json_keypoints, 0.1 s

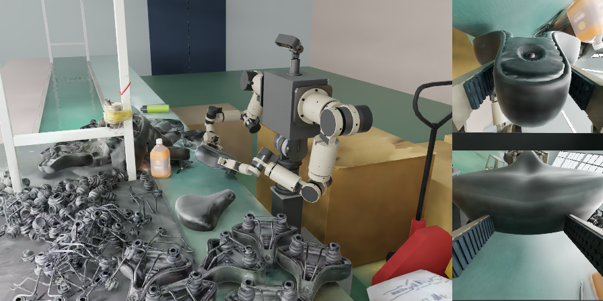R 294 -299 101, 23 93 -28, 89 -8 45, 76. L 300 -97 126, 6 -97 -24, 88 -7 47, 64. Camera 948 1674 884, -32 -88 -34, -94 34 0
{"right": {"points": [266.5, -411.0, 134.3, 251.5, -295.1, 79.3, 336.4, -303.0, 122.6]}, "left": {"points": [293.0, 19.2, 155.5, 337.1, -99.7, 146.0, 262.8, -94.2, 106.6]}}

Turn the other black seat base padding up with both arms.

{"right": {"points": [271.9, -410.1, 129.3, 252.6, -294.8, 74.4, 340.0, -301.6, 112.5]}, "left": {"points": [292.2, 17.6, 152.5, 334.4, -100.1, 136.8, 264.1, -95.6, 104.8]}}
